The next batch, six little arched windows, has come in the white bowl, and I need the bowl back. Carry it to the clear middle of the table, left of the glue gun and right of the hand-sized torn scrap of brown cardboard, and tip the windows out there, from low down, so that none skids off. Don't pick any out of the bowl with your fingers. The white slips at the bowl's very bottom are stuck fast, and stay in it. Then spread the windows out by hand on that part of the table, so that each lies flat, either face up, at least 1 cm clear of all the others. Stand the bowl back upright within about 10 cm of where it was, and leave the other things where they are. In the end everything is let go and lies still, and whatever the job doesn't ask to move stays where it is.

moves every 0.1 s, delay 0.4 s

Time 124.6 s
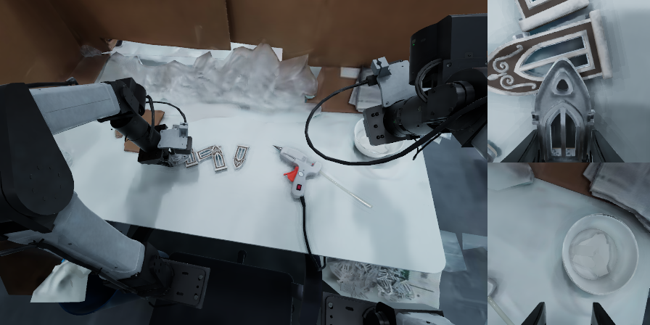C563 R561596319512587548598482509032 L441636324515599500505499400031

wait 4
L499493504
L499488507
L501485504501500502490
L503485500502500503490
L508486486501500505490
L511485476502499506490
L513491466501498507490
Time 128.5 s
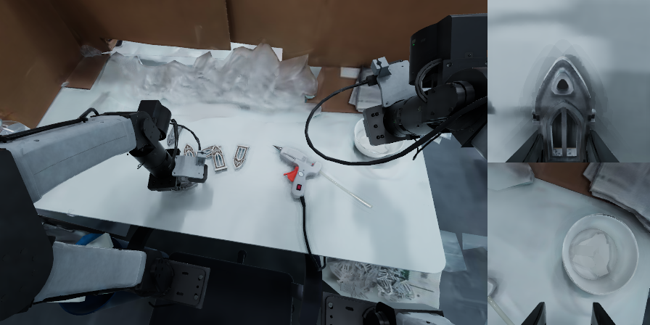C563 R561596319512587548598482509032 L447637305499600499505499400036

hold
L500494503
L501488506
L502484509501497500500
L503481512503494500500
L506482513504489500500
L509483513504484500500
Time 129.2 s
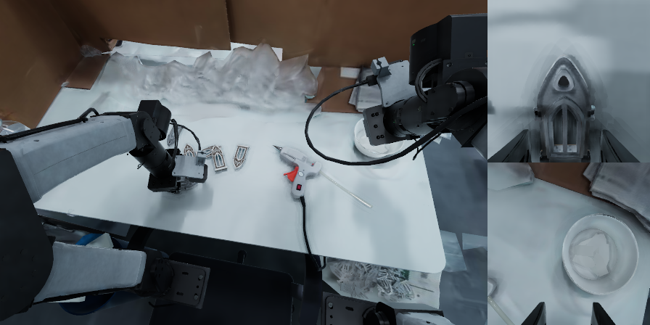C563 R561596319512587548598482509032 L447636305499600497505497400048

L512485514504479500500
L513487514505475500500
L513488514505473500500
L513488514505471499500
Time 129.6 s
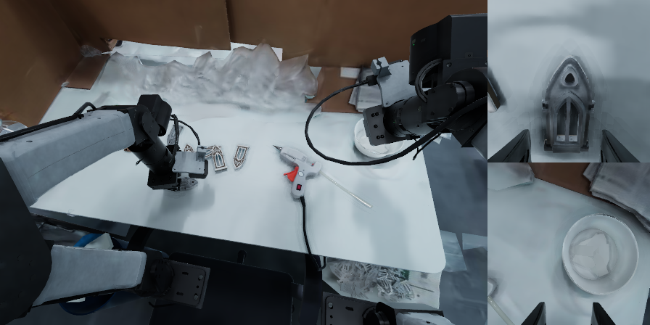C563 R561596319512587548598482509032 L450633307499600499515499401048

L513488516506470499500
L514488516506470499500
L514488515505471499500
L514488516505471499500
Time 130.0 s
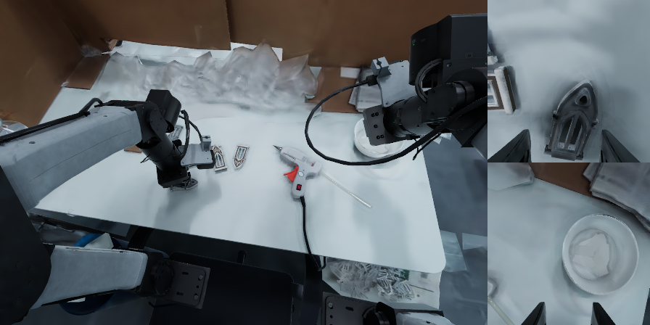C563 R561596319512587548598482509032 L453631309499600501535502406048

L514489516505470500500
L515490515504470500500
L515492514504470500500
L514493514503470500500
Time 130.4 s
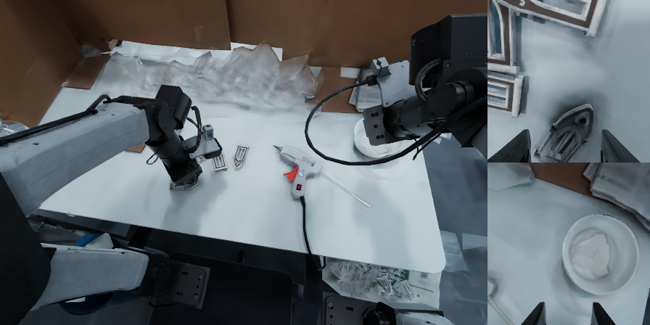C563 R561596319512587548598482509032 L458629312499600505561505421048

L514494513503471500500
L515493513503471500500
L516493512503471500500
L516493512503471500500
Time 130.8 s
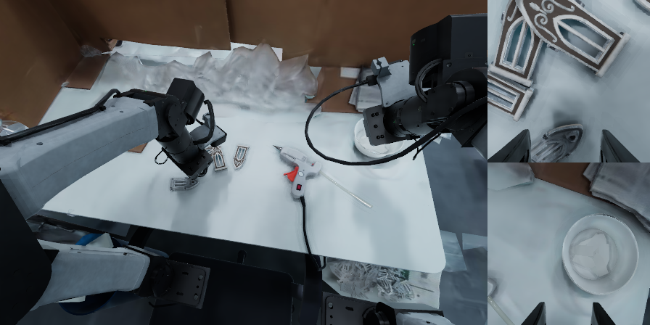C563 R561596319512587548598482509032 L463627315498600509580508440048

L516494512504471500500
L516494512504472500500
L516494511503472501500
L516494511503472501500
